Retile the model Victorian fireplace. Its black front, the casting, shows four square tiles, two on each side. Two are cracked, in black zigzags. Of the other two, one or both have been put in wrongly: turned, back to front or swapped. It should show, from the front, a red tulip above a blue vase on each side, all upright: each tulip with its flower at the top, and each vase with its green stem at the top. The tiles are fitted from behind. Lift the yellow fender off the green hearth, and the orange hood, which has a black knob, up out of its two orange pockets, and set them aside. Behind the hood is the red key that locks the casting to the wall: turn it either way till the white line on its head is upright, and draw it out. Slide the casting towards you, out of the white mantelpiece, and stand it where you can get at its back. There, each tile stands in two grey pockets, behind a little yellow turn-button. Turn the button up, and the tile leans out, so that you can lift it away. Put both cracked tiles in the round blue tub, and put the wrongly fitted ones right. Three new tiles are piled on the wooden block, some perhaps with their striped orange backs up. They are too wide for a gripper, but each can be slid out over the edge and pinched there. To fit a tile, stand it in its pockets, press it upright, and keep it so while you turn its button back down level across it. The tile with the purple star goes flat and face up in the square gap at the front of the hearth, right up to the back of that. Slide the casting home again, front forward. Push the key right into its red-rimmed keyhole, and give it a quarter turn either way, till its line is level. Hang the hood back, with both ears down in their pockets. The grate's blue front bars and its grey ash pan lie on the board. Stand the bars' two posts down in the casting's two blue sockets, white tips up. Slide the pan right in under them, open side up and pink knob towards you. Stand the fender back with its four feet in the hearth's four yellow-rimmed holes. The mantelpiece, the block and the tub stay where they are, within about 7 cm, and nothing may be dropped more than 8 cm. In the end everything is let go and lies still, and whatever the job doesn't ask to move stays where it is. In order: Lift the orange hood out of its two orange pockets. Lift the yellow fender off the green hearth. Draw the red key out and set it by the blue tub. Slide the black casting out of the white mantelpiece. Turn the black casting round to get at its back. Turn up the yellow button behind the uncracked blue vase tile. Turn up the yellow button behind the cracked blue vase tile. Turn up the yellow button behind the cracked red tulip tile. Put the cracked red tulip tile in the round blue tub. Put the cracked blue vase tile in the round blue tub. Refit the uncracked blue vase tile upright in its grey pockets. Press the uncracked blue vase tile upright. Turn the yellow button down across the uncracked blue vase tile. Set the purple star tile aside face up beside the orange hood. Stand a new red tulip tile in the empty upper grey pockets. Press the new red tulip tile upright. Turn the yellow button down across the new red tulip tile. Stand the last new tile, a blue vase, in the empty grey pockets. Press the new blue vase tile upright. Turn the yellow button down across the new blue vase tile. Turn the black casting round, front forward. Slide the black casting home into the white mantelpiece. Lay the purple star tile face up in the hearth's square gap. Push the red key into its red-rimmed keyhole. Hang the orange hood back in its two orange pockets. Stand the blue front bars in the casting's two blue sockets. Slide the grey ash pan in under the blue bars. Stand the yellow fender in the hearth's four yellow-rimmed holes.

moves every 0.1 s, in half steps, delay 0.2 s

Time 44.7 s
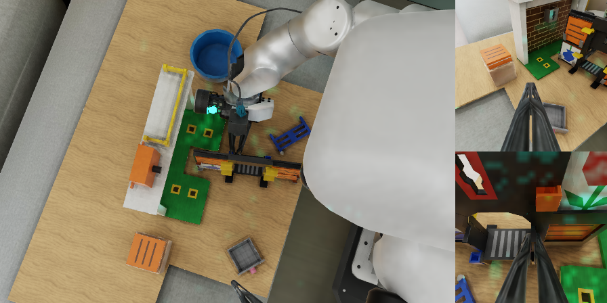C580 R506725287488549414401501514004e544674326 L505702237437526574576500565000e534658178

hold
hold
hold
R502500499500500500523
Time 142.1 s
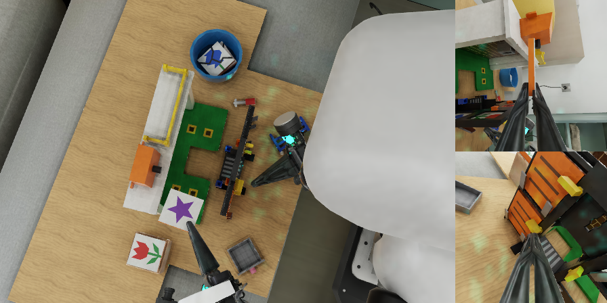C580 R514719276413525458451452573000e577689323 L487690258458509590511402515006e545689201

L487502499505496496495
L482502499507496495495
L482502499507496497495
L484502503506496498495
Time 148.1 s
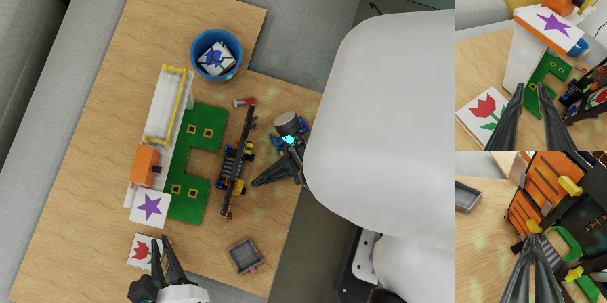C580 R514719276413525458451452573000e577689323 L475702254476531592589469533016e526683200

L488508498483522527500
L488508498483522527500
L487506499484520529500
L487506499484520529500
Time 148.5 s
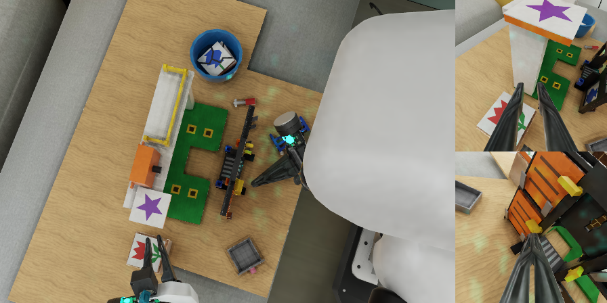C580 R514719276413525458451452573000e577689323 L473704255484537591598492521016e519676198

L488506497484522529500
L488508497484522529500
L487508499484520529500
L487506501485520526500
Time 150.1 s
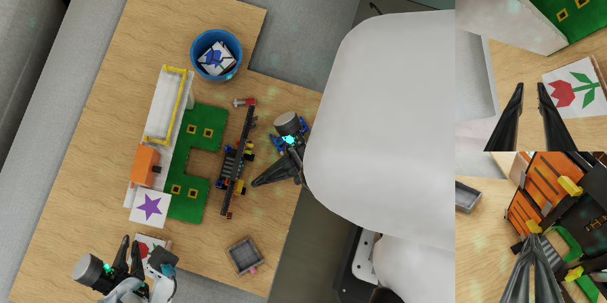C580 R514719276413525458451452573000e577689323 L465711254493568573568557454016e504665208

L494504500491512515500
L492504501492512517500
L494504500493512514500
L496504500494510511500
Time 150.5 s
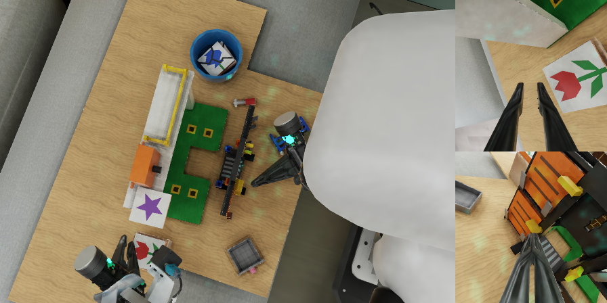C580 R514719276413525458451452573000e577689323 L463712254491572568554562442016e503664210

L496502500494508511500
L494504500493508514500
L494504502495510513500
L496502502494510511500
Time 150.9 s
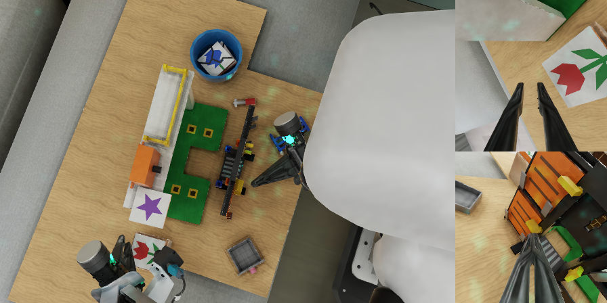C580 R514719276413525458451452573000e577689323 L462713254488575565543563435016e503663211

L496502500493508509500
L496502500496508510500
L496504500494510511500
L496504500492510512500
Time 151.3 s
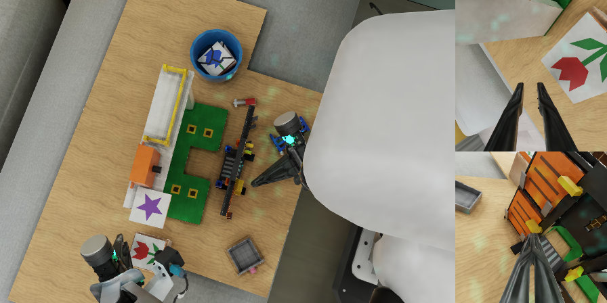C580 R514719276413525458451452573000e577689323 L461714254486577563533563430016e502663212

L494502500493510514500
L496502502496508510500
hold
hold
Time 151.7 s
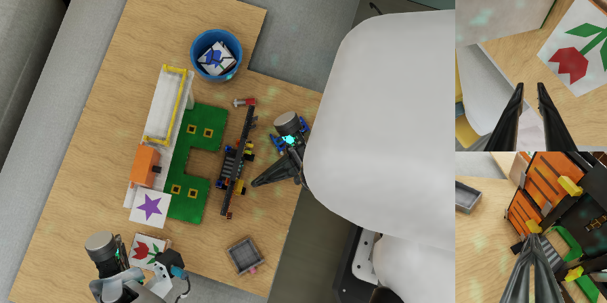C580 R514719276413525458451452573000e577689323 L460715254483579560523562425016e502663213

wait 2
L501510502
L501520502
L506516498
L509506496
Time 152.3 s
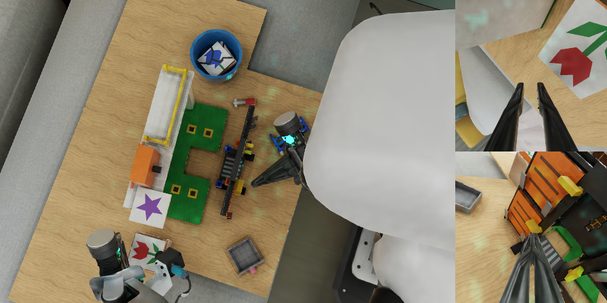C580 R514719276413525458451452573000e577689323 L459716254483578560521562425016e502663213

L514500492
L520500491
L522500491
L522502491
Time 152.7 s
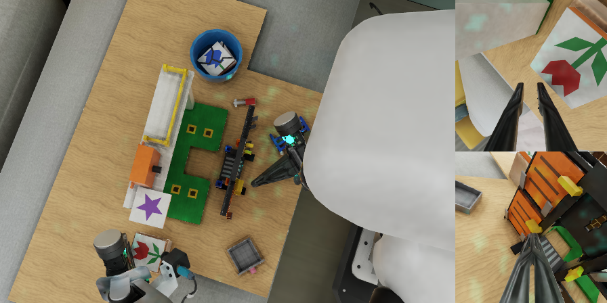C580 R514719276413525458451452573000e577689323 L462717254483578560520562424016e503664211

L514500492
L507500495
L500490496502496499500
L498482494504496500500
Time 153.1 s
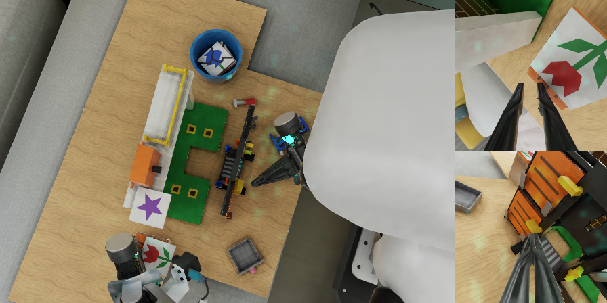C580 R514719276413525458451452573000e577689323 L466717253483578560520562424016e504663207

L504486490516494506500
L511494485524492510500
L518502477525492509500
L517498480525494509500
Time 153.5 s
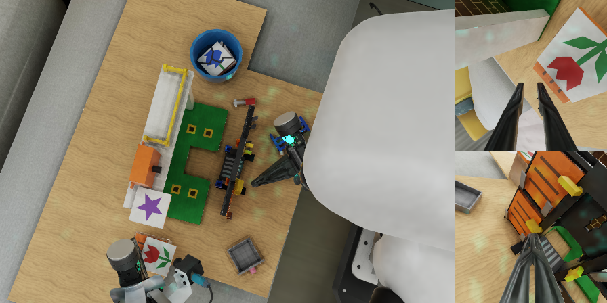C580 R514719276413525458451452573000e577689323 L466714252479573566520569430016e506663203

L517500480523494508500
L517500480524492510500
L517500480525492509500
L517498478525492509500
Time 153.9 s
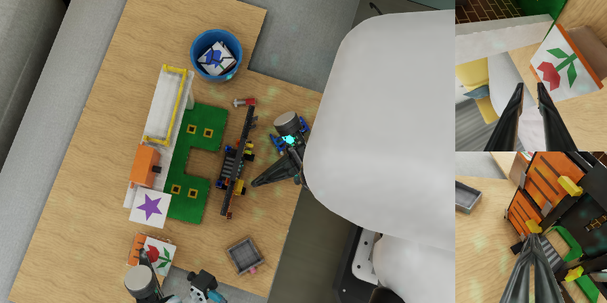C580 R514719276413525458451452573000e577689323 L470714248471557577517582446016e510664196

L517498478524492510500
L517500480524492510500
L517500480524492510500
L517500478523492508500
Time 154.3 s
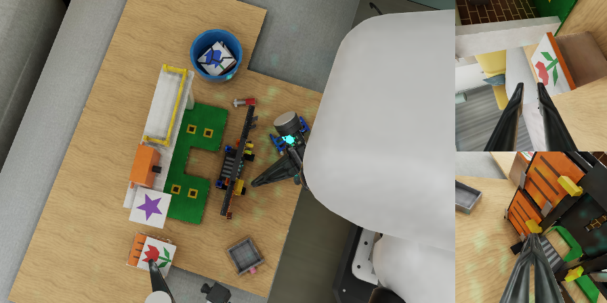C580 R514719276413525458451452573000e577689323 L474713244463539585513592464016e514666193

L515502479524492510500
L515502479524494510500
L510504487515496505500
L505510491510496504500e523528503
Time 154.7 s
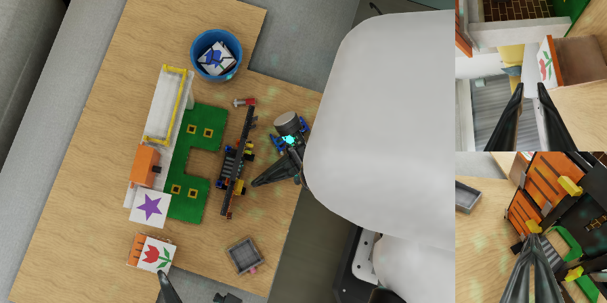C580 R514719276413525458451452573000e577689323 L477713241457521588507598480016e517668191

L504514494513496505500e534544509
L505518491510494502500
L502516495509494501500
L501514497508498503500
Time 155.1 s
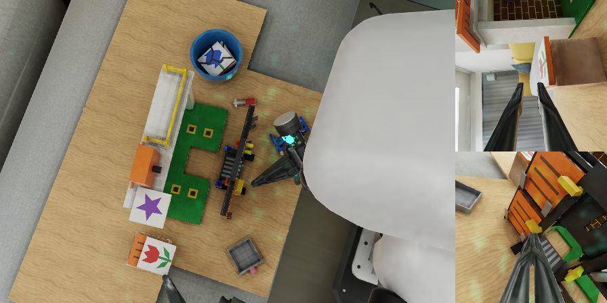C580 R514719276413525458451452573000e577689323 L478715239454509588503600492016e523675193

L500514496508498503500
L500512496507496501500
L499508498
L498504501
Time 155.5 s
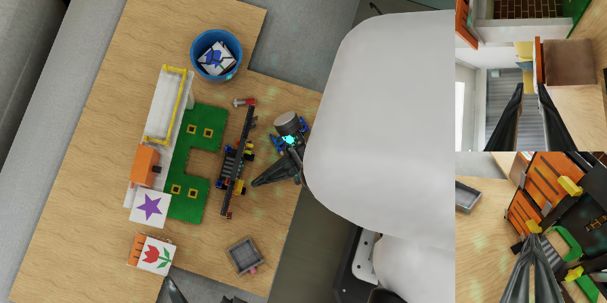C580 R514719276413525458451452573000e577689323 L479717239453503588501600498016e526681197

L495502504
L495502504503498501500e507514517
L495502504e510516518
L497504503
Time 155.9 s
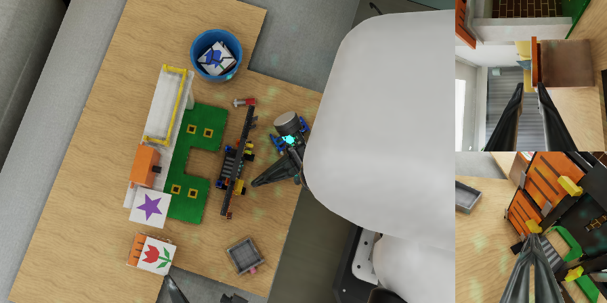C580 R514719276413525458451452573000e577689323 L478718239452501588500600499016e527683200

L497504503
L496504502
L497500503
L497500503
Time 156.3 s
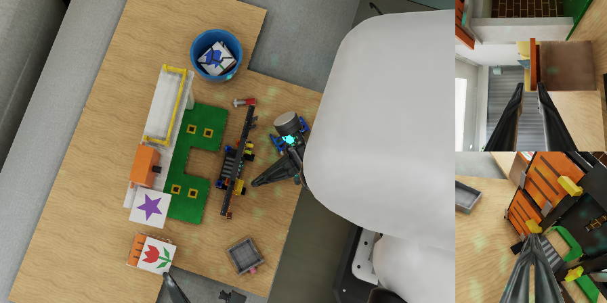C580 R514719276413525458451452573000e577689323 L478719240451500587501600500016e528685202

L498500505e505510513
L498502505e506510515
L496502502
L497502503
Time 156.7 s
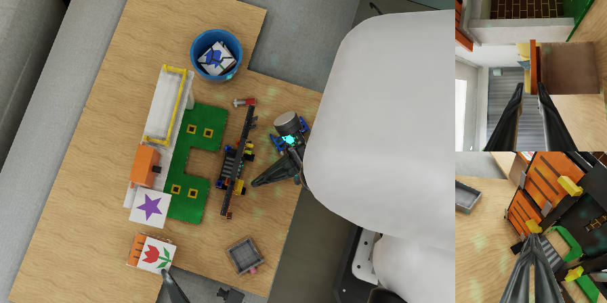C580 R514719276413525458451452573000e577689323 L477719242452501588500600499016e528686203

L495500504
L497500503
hold
hold
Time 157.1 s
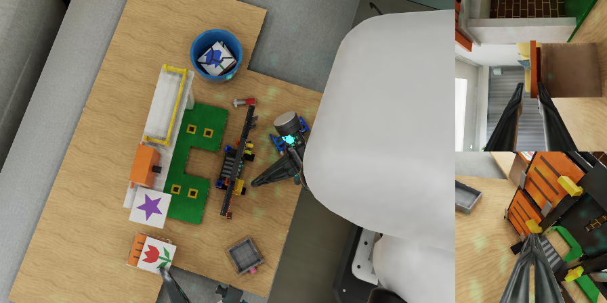C580 R514719276413525458451452573000e577689323 L476719243451500587500600500016e528686205

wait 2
R501496502494500496522 L500500500500500500484
R504490505488500492522 L500500500500500500484
R504488505483500490515 L500500500500500500495
R502488506483500490500 L500500500500500500495
